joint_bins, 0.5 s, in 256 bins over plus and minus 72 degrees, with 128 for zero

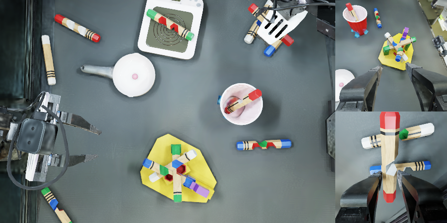R joints -48 6 23 -2 57 -3, 269 -229 84, 8 2 -100, 73 -69 5, 22. L joints 9 -44 47 -26 37 26, -14 171 262, -16 -80 -57, -99 13 9, 35. Camera 7 -5 863, 7 6 -100, 0 -100 -6

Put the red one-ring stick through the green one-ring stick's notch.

151 113 137 108 121 167 0 150 153 107 108 143 141 147
